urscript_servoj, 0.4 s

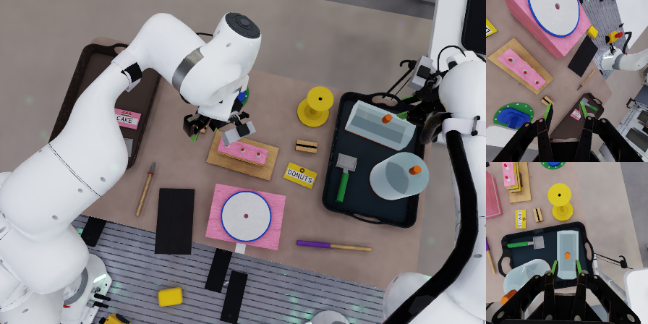R joints 0 18 -9 -90 25 106 -96, 664 -428 192, 6 34 -94, 98 -18 0, 43. L joints -44 24 12 -74 -2 74 100, 470 89 223, -33 25 -91, -69 59 41, 62. Camera 232 -73 1048, 21 5 -98, 22 -98 0
servoj([-0.0014, 0.3066, -0.1637, -1.5736, 0.4378, 1.8579, -1.6702]) # right
rq_move(128) # right
servoj([-0.7760, 0.4209, 0.2156, -1.2871, -0.0425, 1.2965, 1.7501]) # left
rq_move(75) # left

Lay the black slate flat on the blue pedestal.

servoj([0.0020, 0.3056, -0.1669, -1.5748, 0.4370, 1.8586, -1.6695]) # right
rq_move(129) # right
servoj([-0.8964, 0.3937, 0.1594, -1.3511, 0.1447, 1.1921, 1.7890]) # left
rq_move(98) # left
